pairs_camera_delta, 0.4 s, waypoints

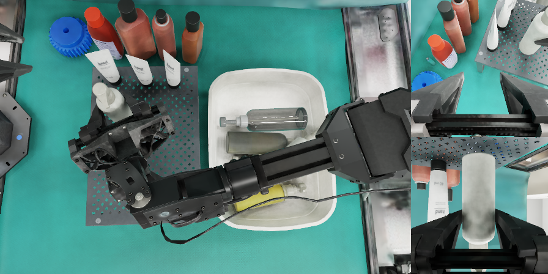R -155 -52 476, -39 -66 64, -90 42 -12, 40. L -290 -129 431, 65 -13 75, 36 92 -15, 46. Camera 691, 5 -18 -98

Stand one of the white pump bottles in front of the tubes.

R: position x=+2 y=+7 z=+11 rotation rx=+1.8 ry=-1.1 rz=+0.4 grip=-40 | L: position x=+0 y=+0 z=+0 rotation rx=-0.1 ry=-0.1 rz=+0.0 grip=+1
